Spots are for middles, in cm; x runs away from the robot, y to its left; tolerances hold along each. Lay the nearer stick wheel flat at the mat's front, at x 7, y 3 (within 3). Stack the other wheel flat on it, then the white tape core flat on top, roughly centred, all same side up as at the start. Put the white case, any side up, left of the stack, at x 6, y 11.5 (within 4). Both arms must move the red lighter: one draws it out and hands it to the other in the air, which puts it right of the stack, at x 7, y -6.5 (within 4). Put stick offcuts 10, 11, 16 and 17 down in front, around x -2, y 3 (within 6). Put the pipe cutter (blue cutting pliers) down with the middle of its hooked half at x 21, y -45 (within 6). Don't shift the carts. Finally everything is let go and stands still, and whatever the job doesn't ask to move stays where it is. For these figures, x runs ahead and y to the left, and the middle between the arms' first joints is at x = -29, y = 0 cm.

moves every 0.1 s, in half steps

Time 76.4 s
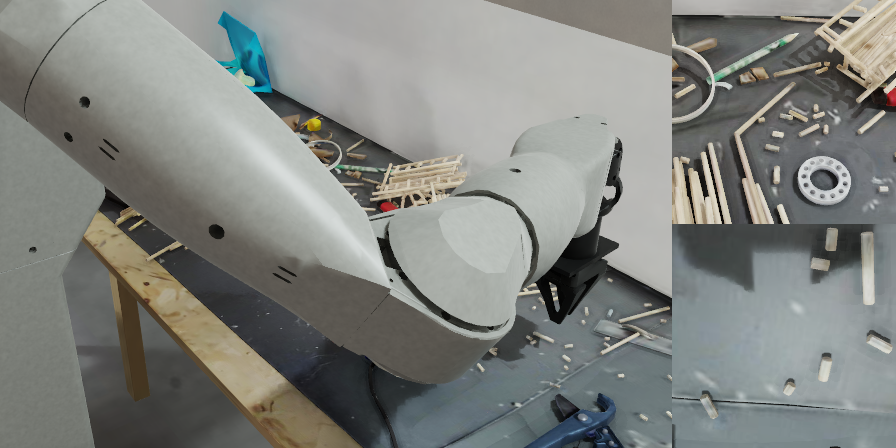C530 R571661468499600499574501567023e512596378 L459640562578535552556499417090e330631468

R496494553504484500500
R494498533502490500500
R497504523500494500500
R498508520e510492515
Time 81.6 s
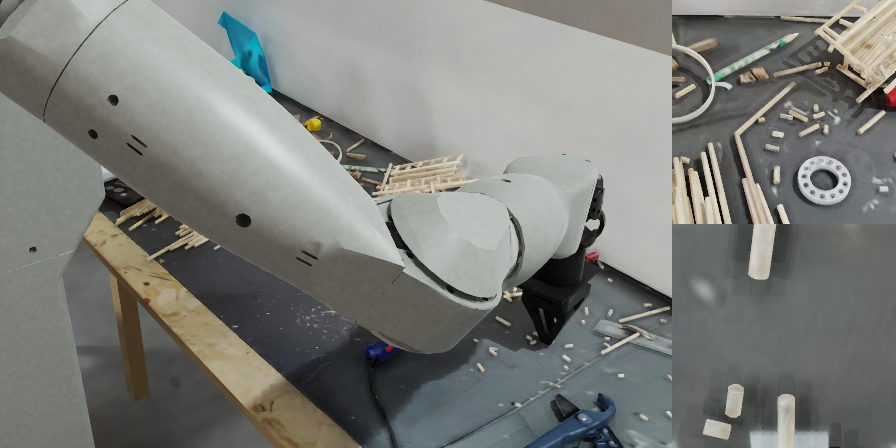C530 R571679478500600501566499575023e513599390 L459640562578535552556499417090e330631468

R500504500498500500477
R500500502500500500490
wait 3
R500490500
R500482500
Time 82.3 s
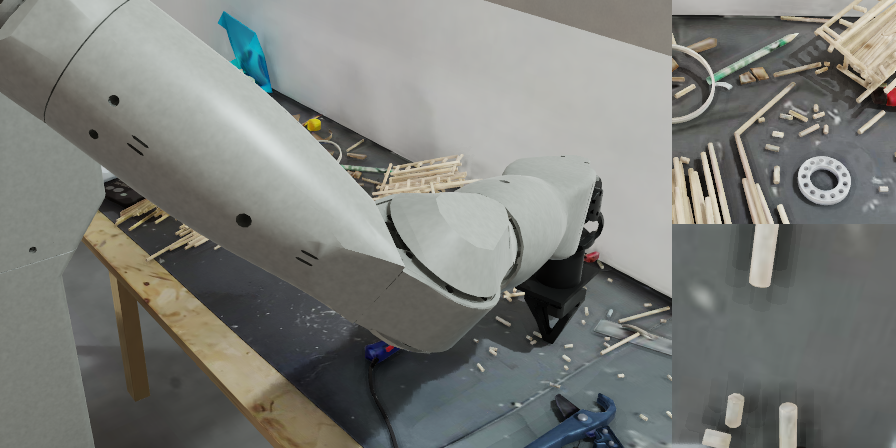C530 R571679478500600500566500575004e512600391 L459640562578535552556499417090e330631468

R502462498
R502446498
R508458497
R512478497
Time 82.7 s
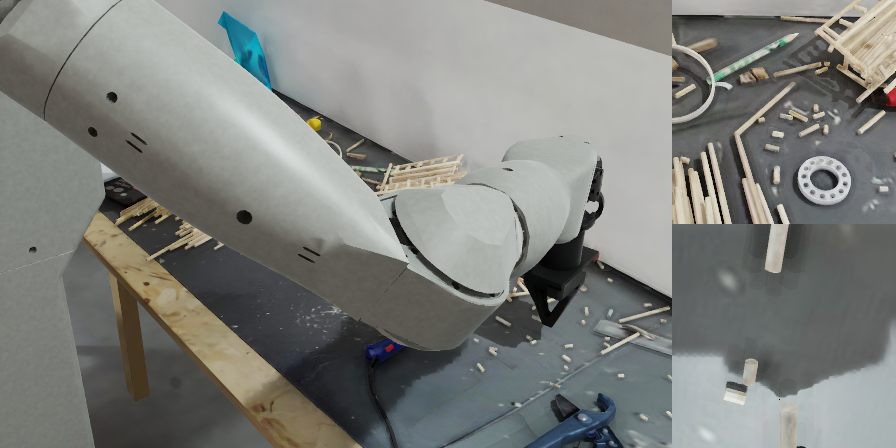C530 R570673479500600500565500576004e514598389 L459640562578535552556499417090e330631468

R504496498
hold
hold
hold
hold
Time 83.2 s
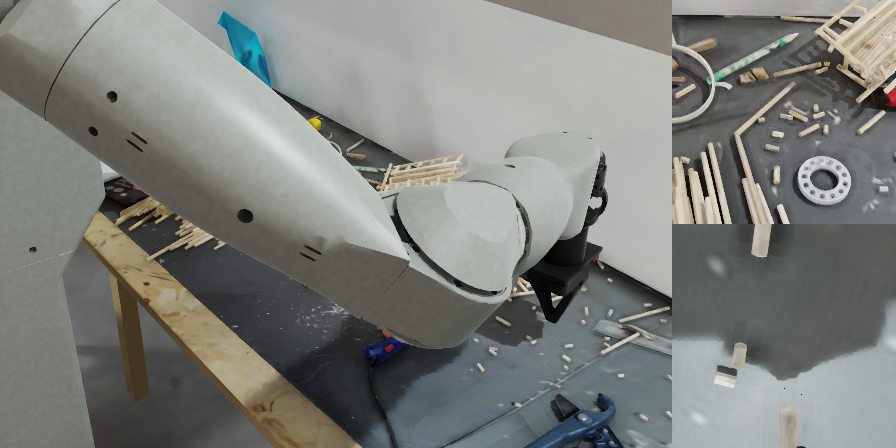C530 R571672479501600500566499575004e514597388 L459640562578535552556499417090e330631468

hold
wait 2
R490494499
R478488501
R456480501
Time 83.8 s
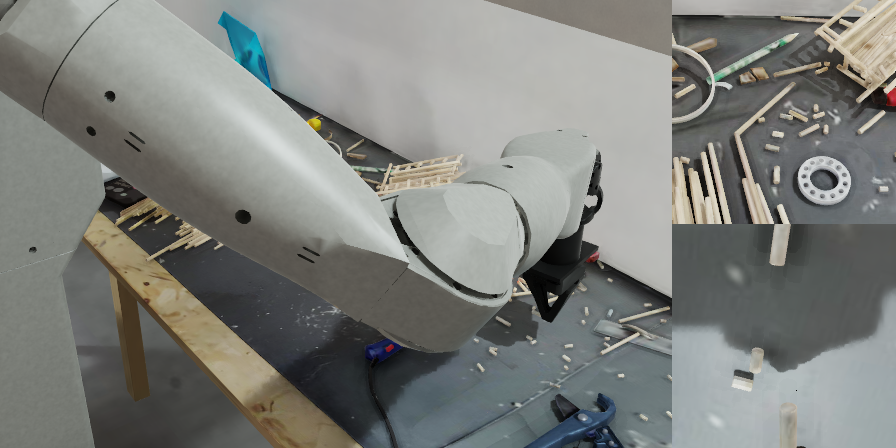C530 R569670479501600500567499575004e514597387 L459640562578535552556499417090e330631468

R438474502
R448478500
R445486499
R437488500500498500497
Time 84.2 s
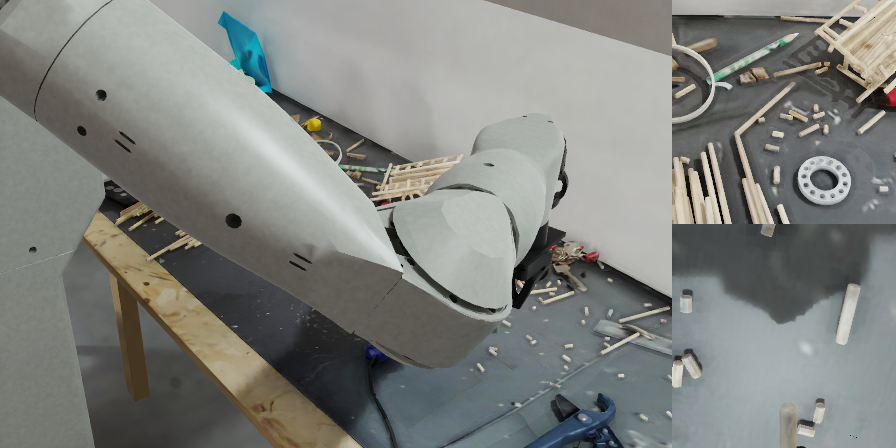C530 R559666480501600501567499575004e513597382 L459640562578535552556499417090e330631468

R427488497
R448492500
R448496500
R438494502500498500497
